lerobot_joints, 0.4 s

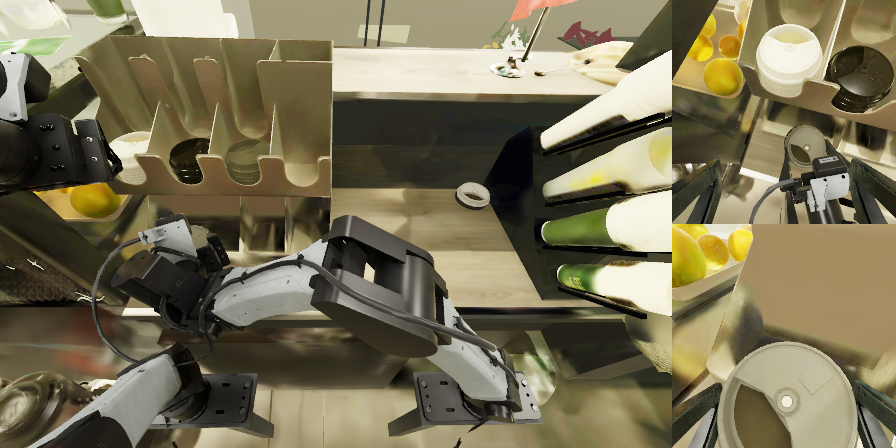R joints 78 131 92 12 49 20, 247 295 119, 86 41 -30, 43 -90 2, 85. L joints 30 57 91 -81 10 11, 197 331 347, 67 19 -72, 27 -96 0, 85. Camera -79 13 568, 65 -2 -76, -1 -100 2
{"right_j1.pos": 77.8, "right_j2.pos": 131.2, "right_j3.pos": 91.9, "right_j4.pos": 12.0, "right_j5.pos": 49.4, "right_j6.pos": 20.1, "right_grip.pos": 86, "left_j1.pos": 29.9, "left_j2.pos": 57.4, "left_j3.pos": 91.3, "left_j4.pos": -80.8, "left_j5.pos": 9.9, "left_j6.pos": 10.6, "left_grip.pos": 87}

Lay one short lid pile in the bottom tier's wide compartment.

{"right_j1.pos": 74.6, "right_j2.pos": 142.3, "right_j3.pos": 108.4, "right_j4.pos": 5.9, "right_j5.pos": 60.0, "right_j6.pos": 24.5, "right_grip.pos": 80, "left_j1.pos": 29.9, "left_j2.pos": 57.4, "left_j3.pos": 91.3, "left_j4.pos": -80.8, "left_j5.pos": 9.9, "left_j6.pos": 10.6, "left_grip.pos": 88}
